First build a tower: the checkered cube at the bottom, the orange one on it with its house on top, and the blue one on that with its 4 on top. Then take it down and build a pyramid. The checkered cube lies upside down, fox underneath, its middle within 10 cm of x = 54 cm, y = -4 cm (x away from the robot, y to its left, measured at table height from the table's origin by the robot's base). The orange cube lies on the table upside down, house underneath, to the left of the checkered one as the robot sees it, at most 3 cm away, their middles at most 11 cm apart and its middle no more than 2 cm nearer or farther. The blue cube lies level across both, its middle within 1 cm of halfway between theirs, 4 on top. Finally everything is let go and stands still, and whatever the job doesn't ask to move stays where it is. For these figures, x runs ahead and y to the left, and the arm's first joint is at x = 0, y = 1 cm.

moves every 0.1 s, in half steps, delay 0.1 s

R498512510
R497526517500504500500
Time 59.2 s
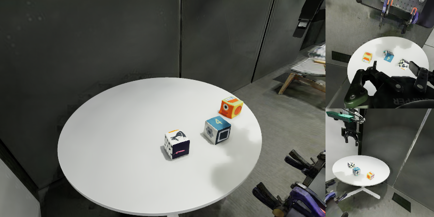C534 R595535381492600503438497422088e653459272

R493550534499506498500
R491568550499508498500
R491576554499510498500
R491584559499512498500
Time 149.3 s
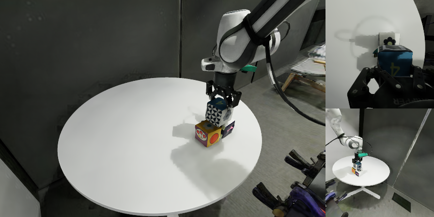C534 R554605396500600500559500419071e609468320

R496504502
R499504503
R499504503
R499504503
R499504503
R497504503
R497504503
R497504503
R497504503
R497508503
R495510504
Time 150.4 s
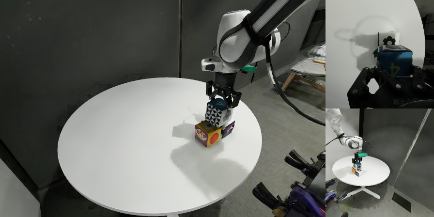C534 R554606396500600500558500419071e609468320

R496518506
R494522507
R496522506
R496518506
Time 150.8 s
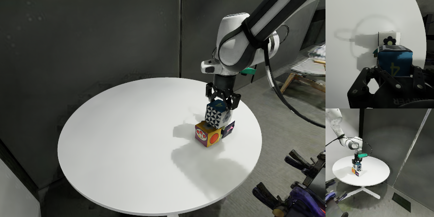C534 R554608396500600500558500419071e608469321

R496510506
R496504506
R496500506
R496500506
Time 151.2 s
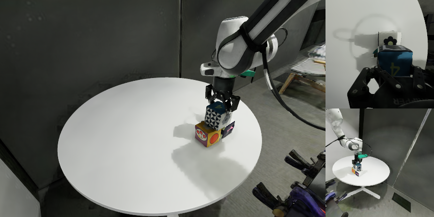C534 R554610396500600500558500419071e607470322

R497500503500498500518
R497500503499498498518
R502494499499500498517
R503486497499500498511
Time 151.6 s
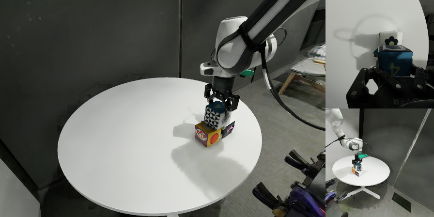C534 R553610397499600500559500419082e607470322

R507466490
R511446486
R512414484
R514386483
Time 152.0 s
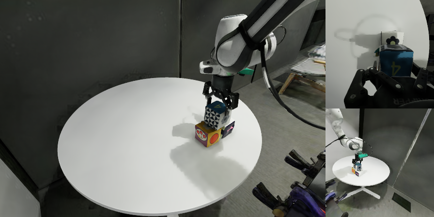C534 R552606397499600500559501419088e609469321

R517368484
R520360485
R524384485
R527410486501502493500
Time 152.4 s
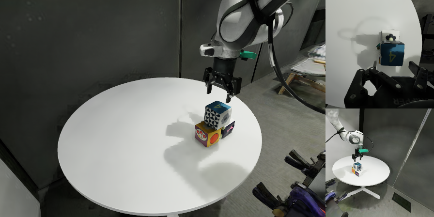C534 R551589397497600499560501420088e614464315

R527446488501504493500
R526472489501504493500
R526488490500504491500
R526494490500504491500
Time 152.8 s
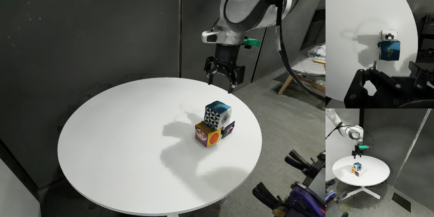C534 R551583396496600500560502420088e617462312

R526494490500504491500
R525494491499504492500
R520492491499504494500
R514492492
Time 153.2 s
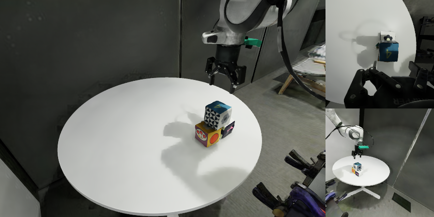C534 R554583396500600499559500419088e618462312

R508492494
R503494492
R499498494
R498500496
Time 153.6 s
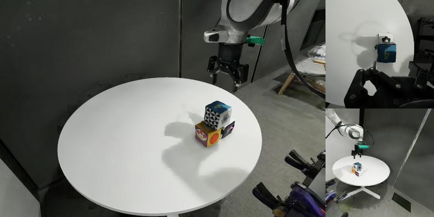C534 R555582395500600500559499419088e619461311

hold
hold
hold
hold
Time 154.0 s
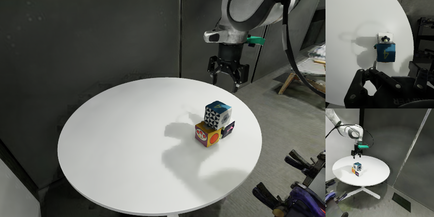C534 R555582395500600499559499419088e619461311

hold
hold
hold
hold
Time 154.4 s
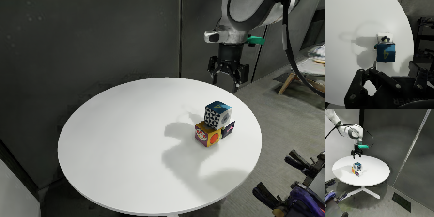C534 R555582395500600499559499419088e619461311

hold
hold
hold
hold
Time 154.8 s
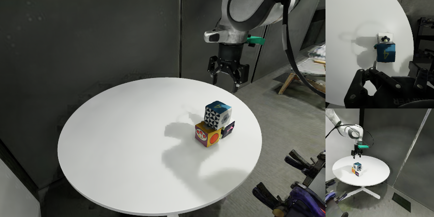C534 R555582395500600499559499419088e619461311

hold
hold
hold
hold
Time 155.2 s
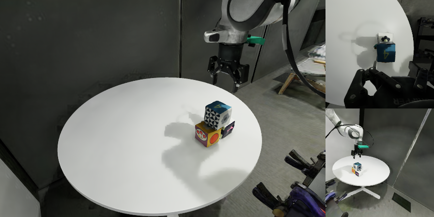C534 R555582395500600499559499419088e619461311

done
